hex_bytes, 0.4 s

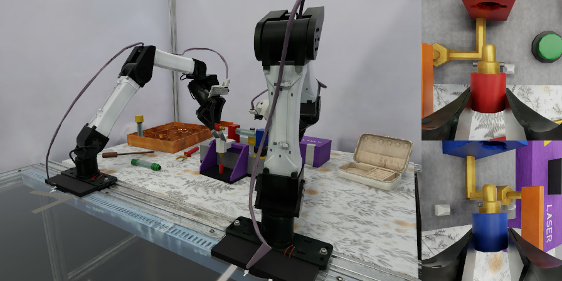R 237 235 876, -22 49 84, 46 -71 53, 28. L 18 232 1070, 54 69 -48, -66 -1 -75, 28. Camera 350, 0 26 97, 100 1 0

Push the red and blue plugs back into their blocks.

8007FA8008097FD80BFFF7FB802802800800800FFF
